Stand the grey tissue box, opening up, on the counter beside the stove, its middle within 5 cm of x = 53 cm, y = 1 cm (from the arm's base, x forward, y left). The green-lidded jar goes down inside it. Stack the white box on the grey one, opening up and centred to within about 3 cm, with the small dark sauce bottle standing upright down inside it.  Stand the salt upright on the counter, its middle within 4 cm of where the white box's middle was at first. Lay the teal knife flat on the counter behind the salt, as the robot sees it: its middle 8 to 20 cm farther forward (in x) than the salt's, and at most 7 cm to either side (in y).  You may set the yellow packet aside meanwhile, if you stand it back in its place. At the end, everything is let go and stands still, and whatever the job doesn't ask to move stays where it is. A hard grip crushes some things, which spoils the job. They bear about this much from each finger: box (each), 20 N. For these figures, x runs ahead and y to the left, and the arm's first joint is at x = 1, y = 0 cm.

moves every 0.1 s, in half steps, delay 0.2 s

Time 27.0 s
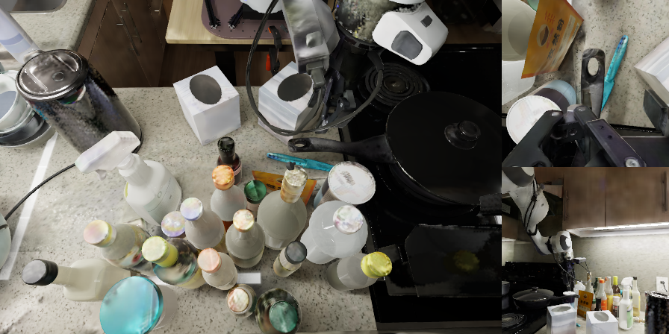C563 R533599321481598491496508600056e535498441

R462520382521538488500
R470518418516526488500
R483514446511516492500
R501506470508510497500
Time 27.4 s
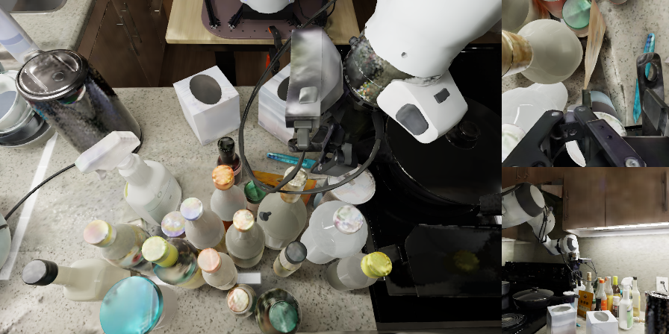C563 R529601305483599501514501599056e538513425

R511496487506506498500
R511492495503506498500
R506492498503506498500
R500494500503506498500
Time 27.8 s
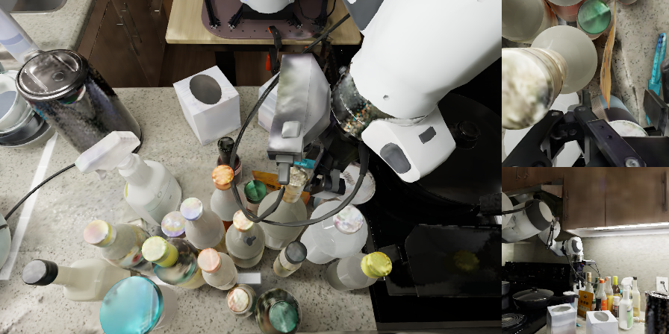C563 R529602302484599503515499599056e535521419

R497496500
hold
hold
hold
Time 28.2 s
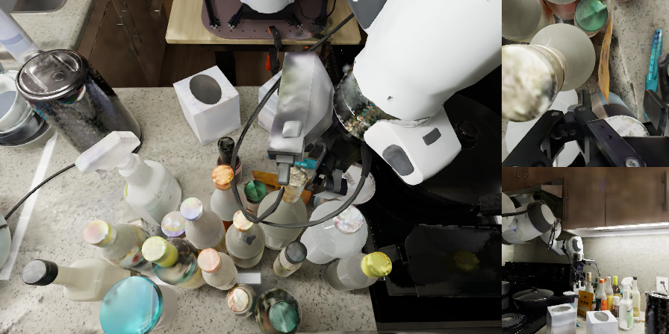C563 R528601301485599505518498598056e535523418

hold
hold
hold
hold
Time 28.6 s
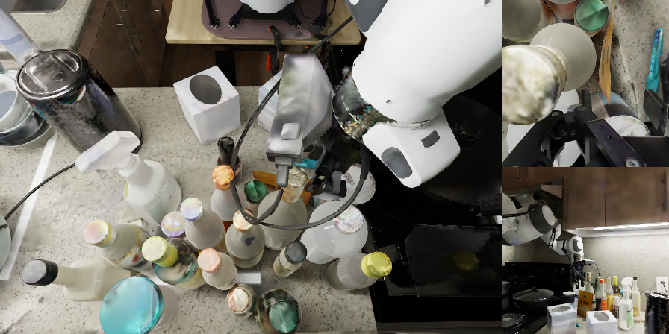C563 R529602301485599505518497598056e534523417

R498504501498500501468
R498510501498502501468
R498516501498502501470
R500522500498504501480
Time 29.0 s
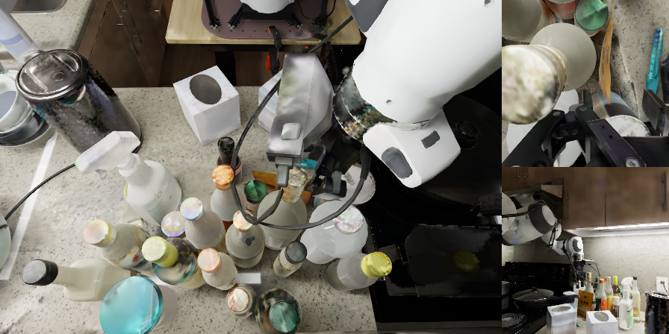C563 R529602301485599505518497598040e534523417

R500520500498502501489
R500522500
R502522499
R500522497
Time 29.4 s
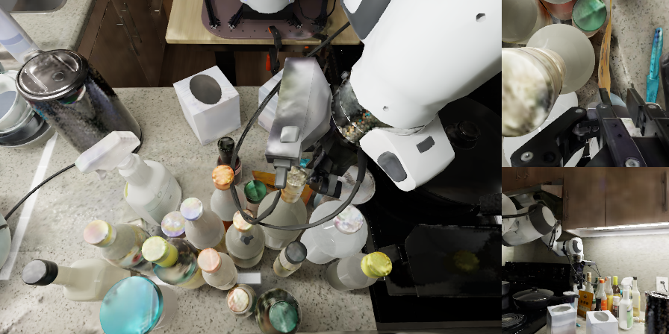C563 R529604302485599506520497598024e535524417

R500522497
R500522497
R502524499
R502526499
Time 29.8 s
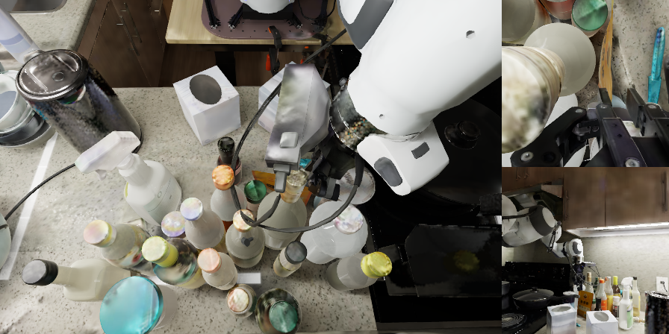C563 R529606302485599506520497598024e535525416

R502524499
R500518500
R500512500
R500506500
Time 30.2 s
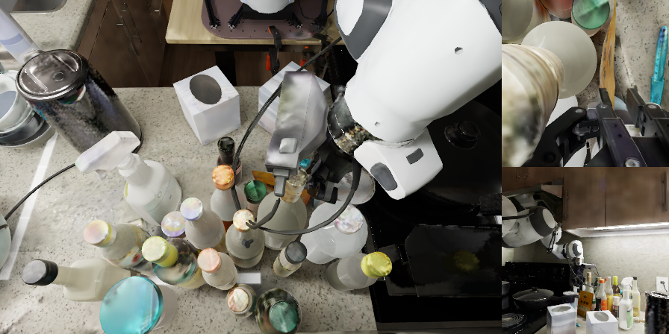C563 R529609302484599507520497598024e535525416

R502504499
R502504499
hold
R501500504
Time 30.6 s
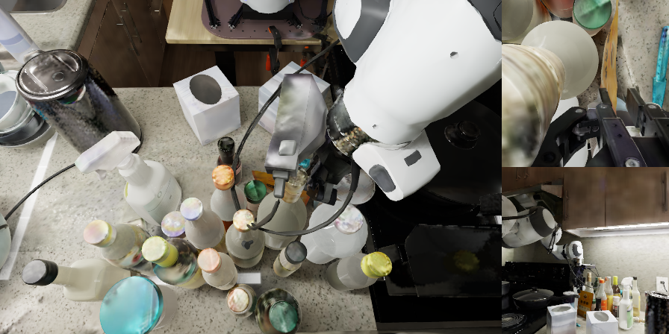C563 R529610301484599505520498598024e535526416

R499496506
R499494506
R499492506
R500494503
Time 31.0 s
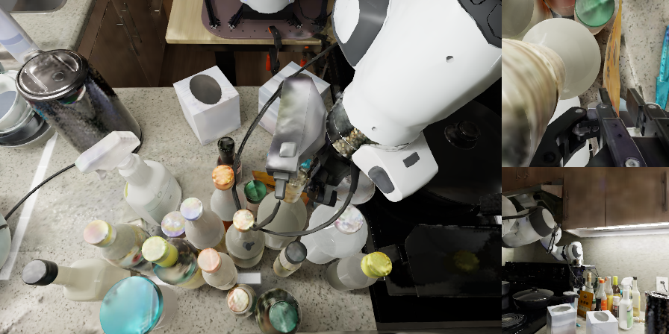C563 R529611301485599505519498598024e535525416

hold
hold
hold
hold
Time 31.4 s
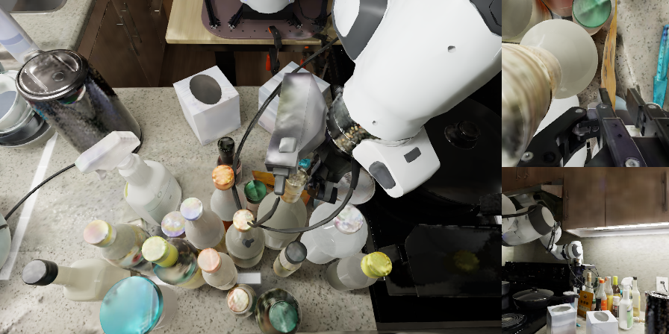C563 R529610302485599505520498598024e535524417

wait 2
R499500498500500500476
R499500498500500500476
R499500498500500500478
R499500498500500500487
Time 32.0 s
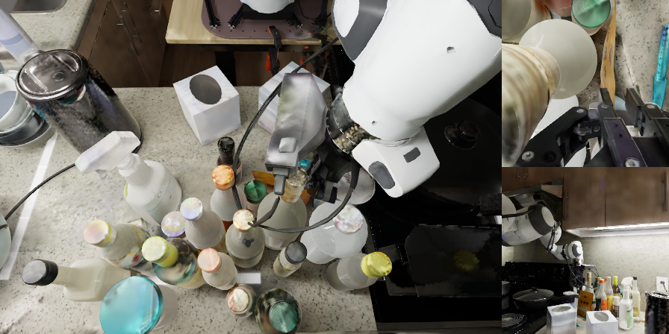C563 R529610302485599505520498598013e535524417

hold
hold
hold
hold
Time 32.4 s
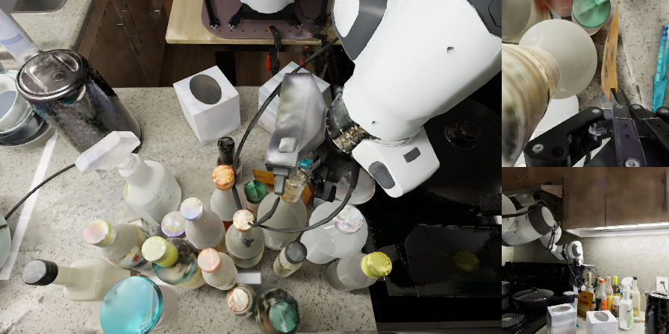C563 R529610302485599505520498598000e536524417

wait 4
R501480504498502504500
R501460509496504508500
R500448527489510513500
R497440547482514516500
R498454548487512512500
R500472547492508506500
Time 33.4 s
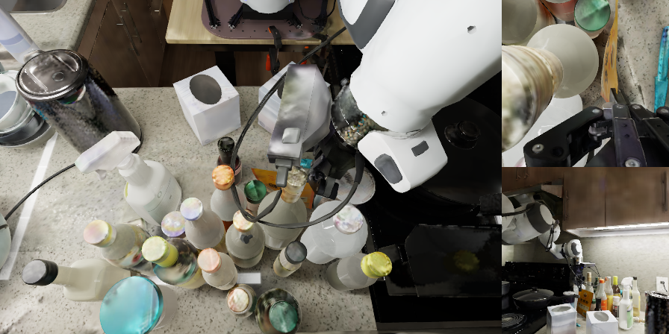C563 R528605301480598500523504597000e537521419

R498488538
R494498526
R494500519
R496500515
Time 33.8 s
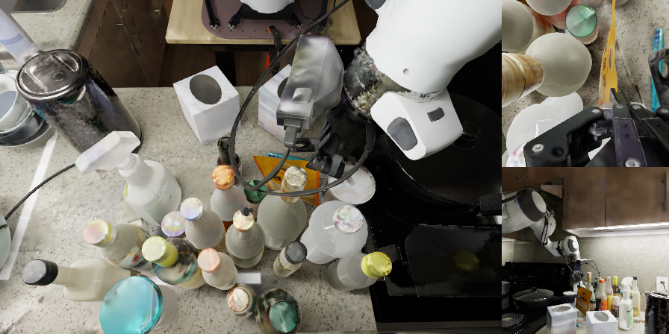C563 R529601305479598498526508596000e539514425

R501496512
R503494508
R502494503
hold
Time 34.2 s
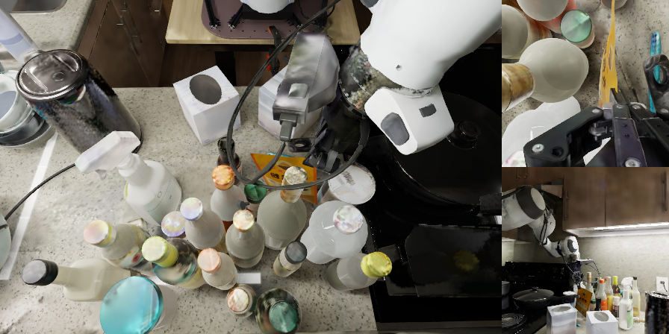C563 R528602307478597498526508596000e539512426

hold
hold
R499502496
R499502496
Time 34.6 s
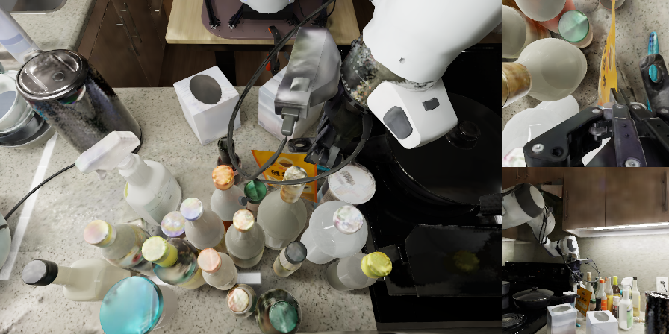C563 R528601307478597498527508596000e539511427

R499502496
R499502496
R499502496
R499502496
R499502496
R499502496
R499502496
R499502496
R499502496
R499502496
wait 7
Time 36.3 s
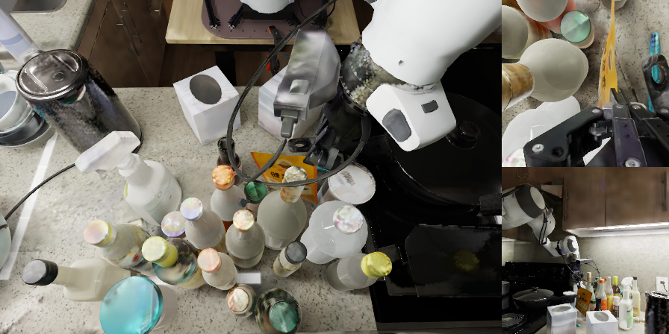C563 R528601307477597497526509596000e538512426

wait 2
R483492517502512499500
R466486532503524498500
R451482548504534495500
R441478562504540495500
R434480570507536490500
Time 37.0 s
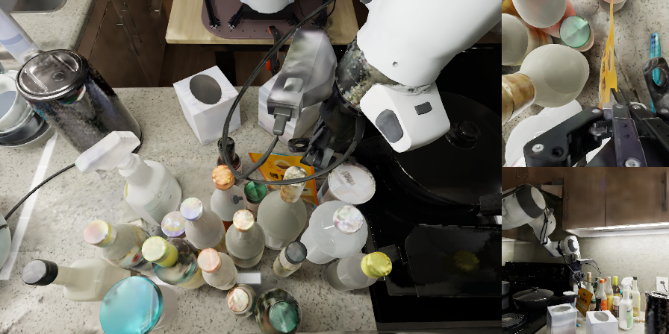C563 R525601308477597499534509594000e537511426

R433486575511532485500
R432490584516522478500
R430492587517514476500
R432492591518494474500
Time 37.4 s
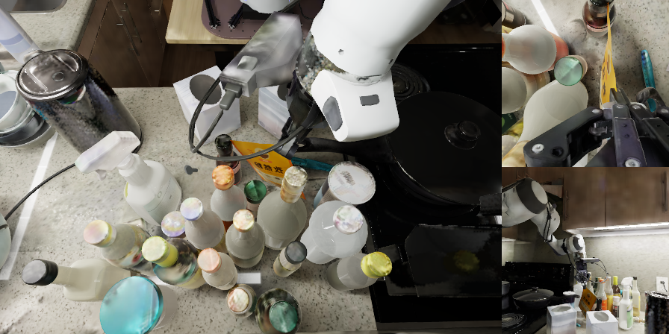C563 R513599314481598505549505587000e533508427

R441490592518476474500
R462490584514458475500
R486490577511448477500
R505492568505444486500
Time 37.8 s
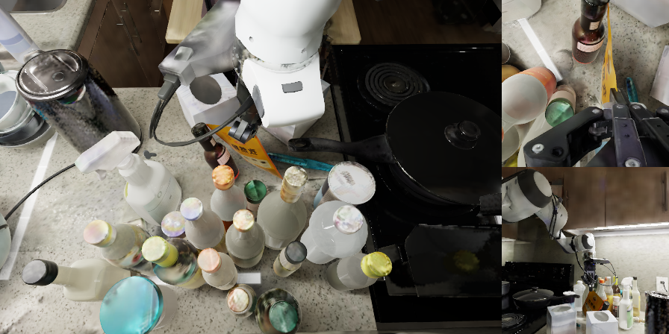C563 R500599322488598513543494590000e528505430

R512492561499440496500
R500492552494438502500
R489492550490438503500
R457490543490438500500
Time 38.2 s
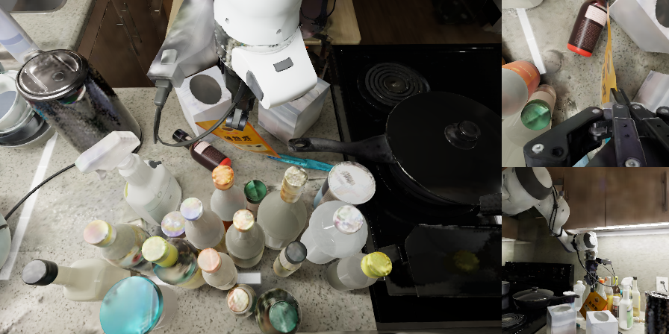C563 R499598327487599511517491598000e525500434

R431486538490440497500
R399492524493448497500
R376498513496454498500
R381508512496470498500
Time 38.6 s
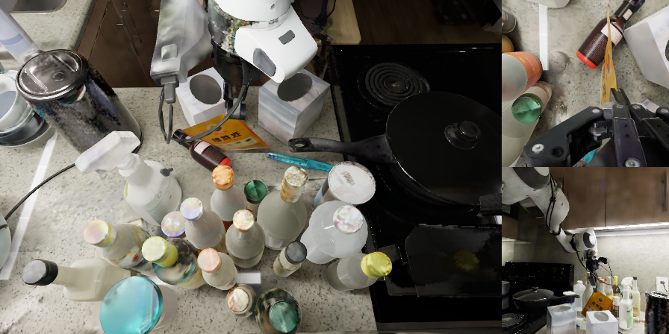C563 R487597328483599501487496599000e521496439

R395518512496482498500
R425526515498490497500
R448530517499494496500
R484534516499496496500
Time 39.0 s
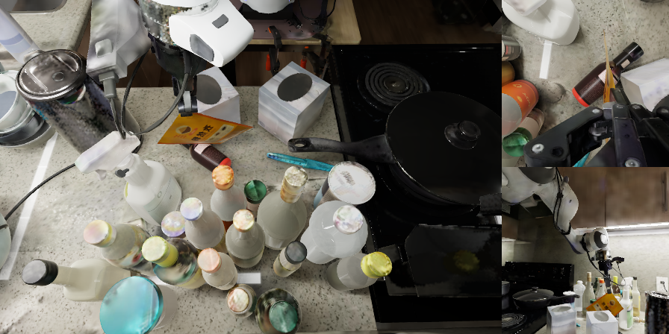C563 R471597329482598499479497598000e517496439

R509536513499496496500
R539534514498496494500
R555530515498496494500
R564528518
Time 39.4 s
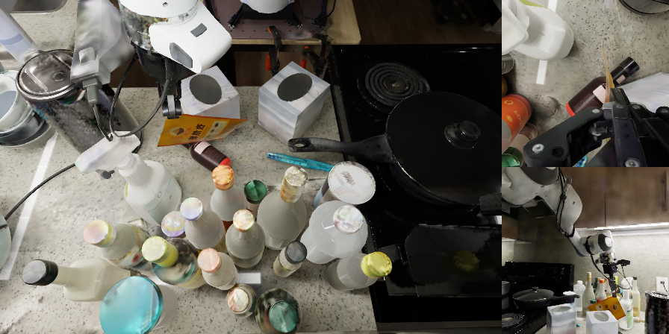C563 R469602330482598499478497597000e517497438

R570528521
R566526524
R563526526
R551520527
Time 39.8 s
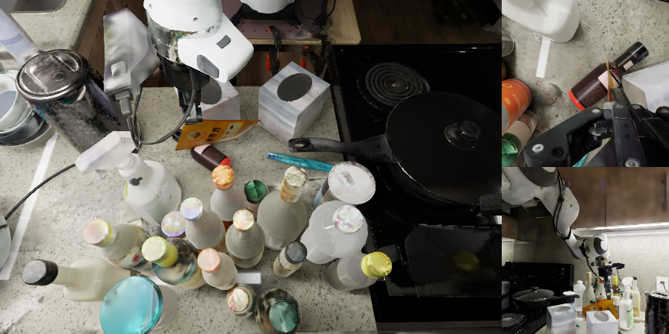C563 R477606330483599499476497597000e518497438

R543518528
R530512528
R523508528
R514504527
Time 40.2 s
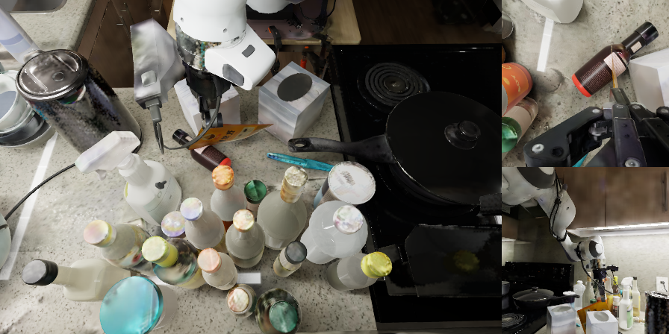C563 R483609330484599499476497597000e520497438

R512500526
R510498525
R510498525
R510498525
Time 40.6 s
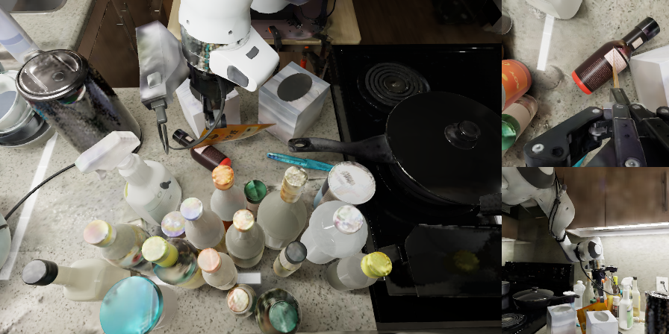C563 R483609331484599499476497597000e520497438

R509500523
R506500518
R501500512
R496498505
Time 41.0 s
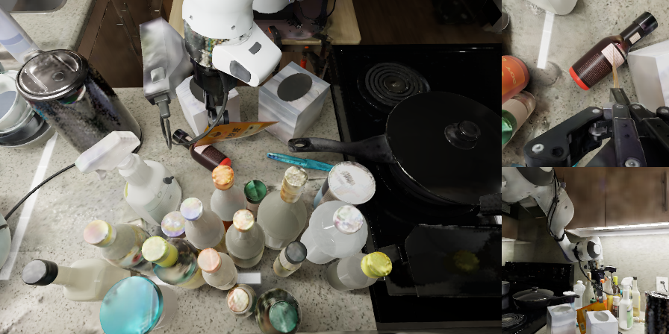C563 R485609333485599498477498597000e520495440

R494498499
R495500496
R496500495
R496500495
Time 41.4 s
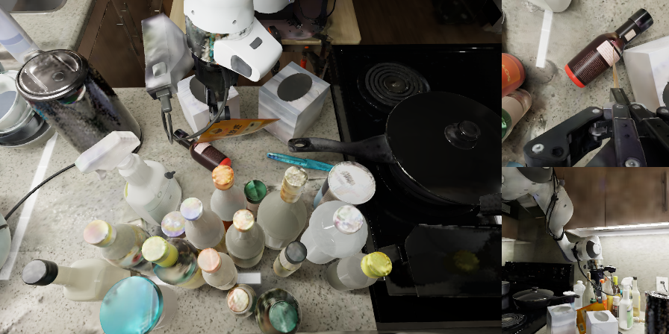C563 R485609334485599498477498597000e520495441

R498500497
R499500496
R499500496
R499502496
R499502496
R499502496
R499502496
R499502496
R499502496
R498502497
R498502497
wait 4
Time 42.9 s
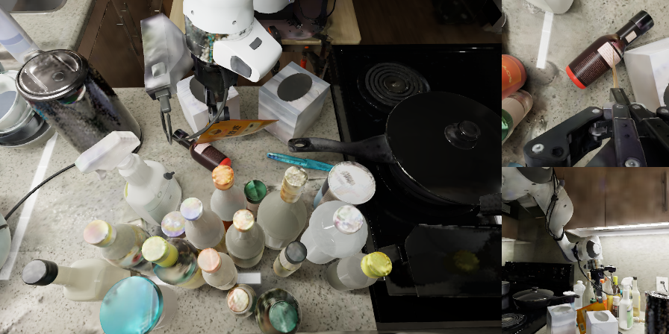C563 R485609334485599498477498597000e520495441

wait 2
R501504502
R504510502
R504514502
R507520503
R507516503
R506514501
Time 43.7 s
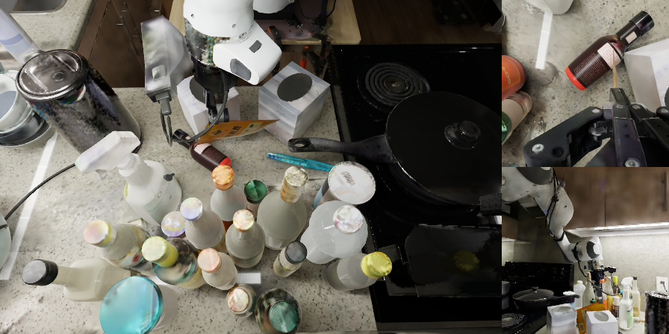C563 R485610334484599499477498597000e520495440

R507510500
R507506500
R507504500
R507504500
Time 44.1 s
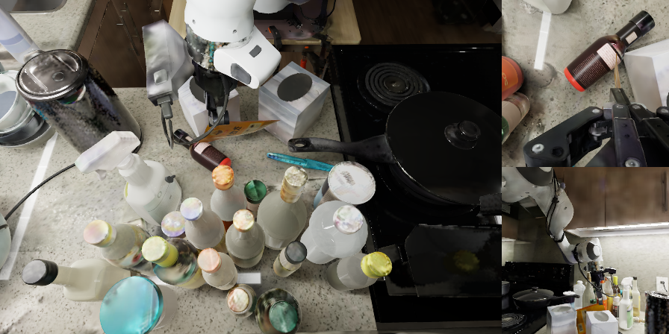C563 R484611334484599499477497597000e520496439

R508502501
R508502501
R507502503
R505502504
R504502505
